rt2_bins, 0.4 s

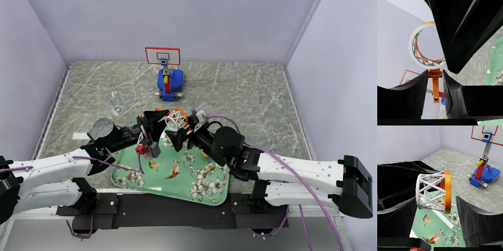R 185 -12 262, 69 72 0, 72 -69 -11, 72. L 217 19 263, 34 -93 12, -39 -25 -89, 26. Camera -197 -38 878, 53 -2 -85, -1 -100 1

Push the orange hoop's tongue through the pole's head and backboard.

0 128 128 127 127 129 128 41 128 128 128 128 128 128 222
